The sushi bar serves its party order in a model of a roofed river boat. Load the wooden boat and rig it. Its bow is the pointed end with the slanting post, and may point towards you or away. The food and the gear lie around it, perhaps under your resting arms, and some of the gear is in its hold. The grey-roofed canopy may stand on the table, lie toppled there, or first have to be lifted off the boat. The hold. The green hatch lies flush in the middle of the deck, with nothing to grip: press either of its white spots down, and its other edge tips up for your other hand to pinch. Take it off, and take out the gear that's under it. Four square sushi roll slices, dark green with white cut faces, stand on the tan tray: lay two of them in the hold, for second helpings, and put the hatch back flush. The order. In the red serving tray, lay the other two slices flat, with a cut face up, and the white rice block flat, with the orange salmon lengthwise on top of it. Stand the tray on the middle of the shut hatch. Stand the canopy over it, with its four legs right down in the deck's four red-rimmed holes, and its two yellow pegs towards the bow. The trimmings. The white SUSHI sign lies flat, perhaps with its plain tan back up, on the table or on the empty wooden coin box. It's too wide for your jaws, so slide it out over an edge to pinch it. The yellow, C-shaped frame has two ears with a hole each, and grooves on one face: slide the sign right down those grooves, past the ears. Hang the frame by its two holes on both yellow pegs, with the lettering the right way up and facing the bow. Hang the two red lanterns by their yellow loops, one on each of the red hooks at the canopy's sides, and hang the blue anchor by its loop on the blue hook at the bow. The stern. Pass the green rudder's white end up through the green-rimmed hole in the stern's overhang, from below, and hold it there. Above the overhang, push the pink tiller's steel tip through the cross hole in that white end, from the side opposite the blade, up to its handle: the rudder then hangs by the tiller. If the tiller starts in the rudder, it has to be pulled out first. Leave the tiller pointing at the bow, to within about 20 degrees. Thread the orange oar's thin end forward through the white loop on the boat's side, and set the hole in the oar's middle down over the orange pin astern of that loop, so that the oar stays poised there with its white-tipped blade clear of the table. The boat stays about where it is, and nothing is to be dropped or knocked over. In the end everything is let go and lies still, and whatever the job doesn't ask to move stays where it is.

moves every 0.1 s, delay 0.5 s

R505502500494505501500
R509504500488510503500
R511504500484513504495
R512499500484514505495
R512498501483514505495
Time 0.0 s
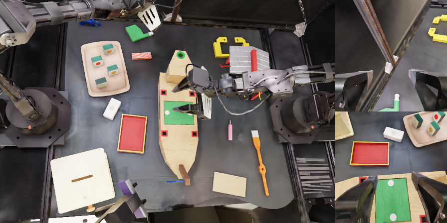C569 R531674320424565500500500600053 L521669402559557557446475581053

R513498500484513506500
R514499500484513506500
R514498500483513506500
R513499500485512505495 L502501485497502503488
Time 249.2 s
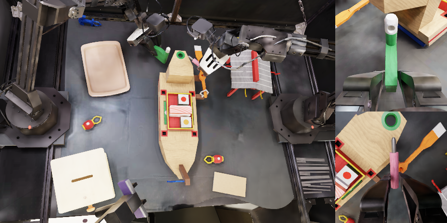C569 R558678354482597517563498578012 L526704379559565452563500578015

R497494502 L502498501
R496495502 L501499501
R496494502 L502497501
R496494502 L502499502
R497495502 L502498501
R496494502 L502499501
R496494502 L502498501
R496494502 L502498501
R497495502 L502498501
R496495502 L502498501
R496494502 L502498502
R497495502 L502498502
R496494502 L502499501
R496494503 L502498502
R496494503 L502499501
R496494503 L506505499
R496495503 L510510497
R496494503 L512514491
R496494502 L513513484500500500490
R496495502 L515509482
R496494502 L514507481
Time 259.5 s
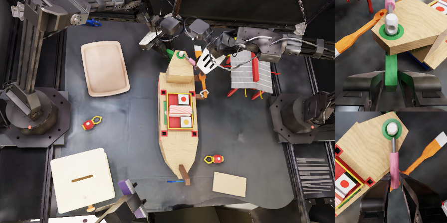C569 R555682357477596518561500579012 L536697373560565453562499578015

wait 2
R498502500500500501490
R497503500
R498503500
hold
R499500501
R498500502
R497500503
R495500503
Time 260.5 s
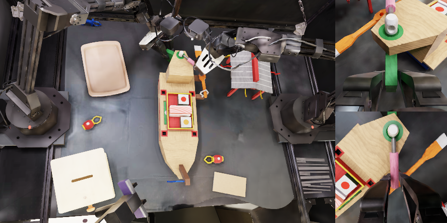C569 R554683357476595518561500579012 L536697373560565453562499578015

R496500503
R497500502
R498500501
R498499499
hold
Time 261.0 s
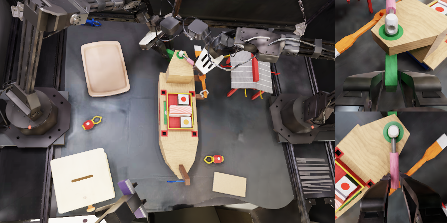C569 R554683357476595518561500579012 L536697373560565453562499578015

hold
hold
hold
hold
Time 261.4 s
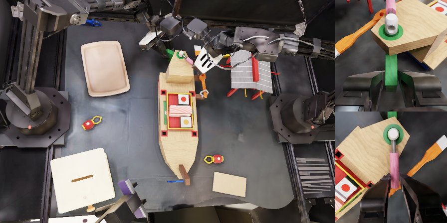C569 R553683358476595518561500579012 L536697373560565453562499578015

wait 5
R497500502
R495500504
R495499504
R495501505
R494500505
R496500503
R496500504
R496501505
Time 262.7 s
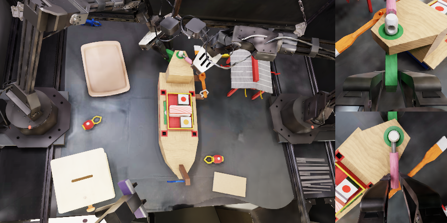C569 R552683358476596518561501579012 L536697373560565453562499578015

R497500504
R499501502
hold
hold
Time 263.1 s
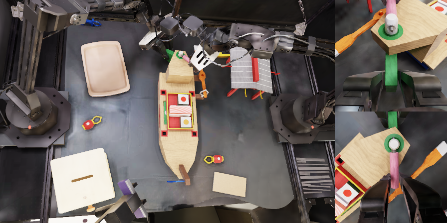C569 R550683360476595518561501579012 L536697373560565453562499578015

hold
hold
hold
R499500502
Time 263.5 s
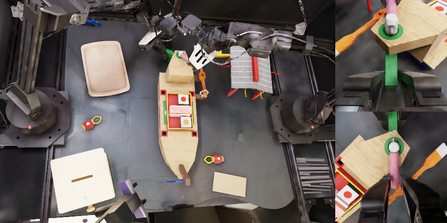C569 R549683360476596517561501579012 L536697373560565453562499578015

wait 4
R499501502 L501499500
hold
L501498500
L501499500
hold
hold
hold
L501499500500500500522
L501499500499500500522
L500500500499500500517
L497502502
L496504505
L495504505
L495504505
L489497510
L482490516
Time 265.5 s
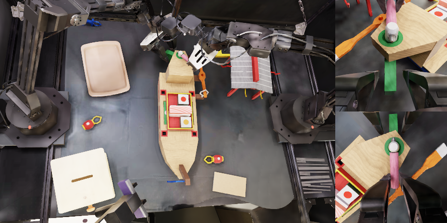C569 R549683360476596517561501579012 L537696371561563452562499578035

L477484521
L474479527
L481486522503499501500
L487494515503499501500
L492499509
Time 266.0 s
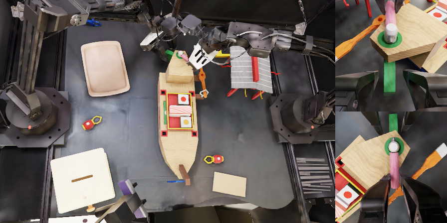C569 R549683360476596517561501579012 L537696371561563451563500578035

L493500507
L494500507
L494501507
L493502507
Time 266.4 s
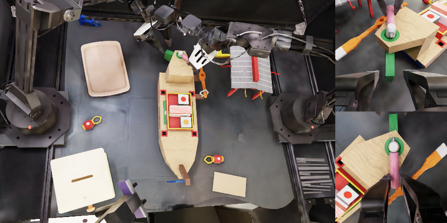C569 R549683360476596517561501579012 L531690376561563451563500578035

L493502507
L493502507
L493502507
L493502507
L495501505
L496500505
L497500503
L498500502
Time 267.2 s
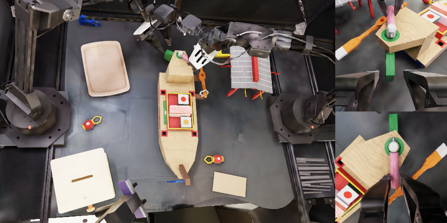C569 R549683360476596517561501579012 L531690376561563452563499578035

hold
L499500502
L499500502
hold
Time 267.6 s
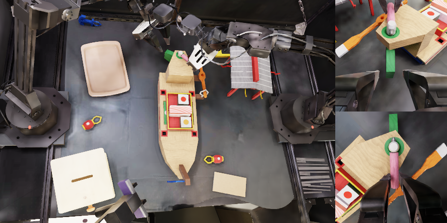C569 R549683360476596517561501579012 L530690377560564453563499578035

L498501501
L498501501
hold
hold
hold
L499501501
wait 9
R498501500500504500490 L511495507503496495500
R497500498500508500490 L522490513507491489500
R497500499500511500490 L527485518510488485500
R496501498500512500490 L528483519511486485500
R495500498500516500490 L525484521511485487500
R494500497500520500490 L523484521511485488500
R494501498501522499490 L519484522511484489500
R494501498501523499490 L515484524511483490500
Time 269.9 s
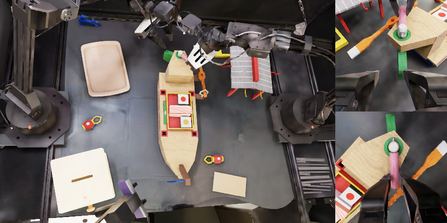C569 R549683360477596518564501577012 L533688380566563458558492581035

R494501498501523499490 L510486525510482492500
R493501499501523500490 L505486527510481493500
R493501500501522499490 L500489528509480496496
R494501500501523499490 L496491527508480497500
